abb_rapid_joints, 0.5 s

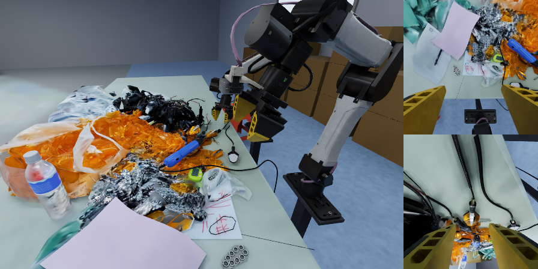R joints -29 69 39 -52 -21 108, 202 -274 73, 28 26 -92, -70 72 -1, 54. L joints 12 77 97 -82 5 11, 276 274 312, 48 1 -88, 0 -100 -1, 94. Camera 421 641 503, -11 -87 -49, -99 13 -1
T_ROB_R: MoveAbsJ [-29.1,69.5,39.0,-52.4,-21.1,108.3], vmax, fine, tool0;
T_ROB_R: g_MoveTo 54.4;
T_ROB_L: MoveAbsJ [11.7,76.7,96.9,-82.4,5.2,10.6], vmax, fine, tool0;
T_ROB_L: g_MoveTo 94.4;

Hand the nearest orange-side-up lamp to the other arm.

T_ROB_R: MoveAbsJ [-27.2,71.2,35.9,-47.4,-20.9,110.9], vmax, fine, tool0;
T_ROB_R: g_MoveTo 53.5;
